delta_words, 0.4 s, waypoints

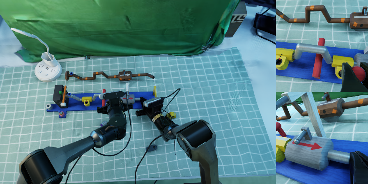R 34 878 378, -49 32 81, 87 27 42, 0. L -95 787 335, -17 65 74, 98 6 17, 18. Camera 902, 1 90 43, 100 -2 0

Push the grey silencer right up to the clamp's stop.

R left 5 near 3 ccw 2 L right 1 up 3 near 5 tipaway 2 close 15
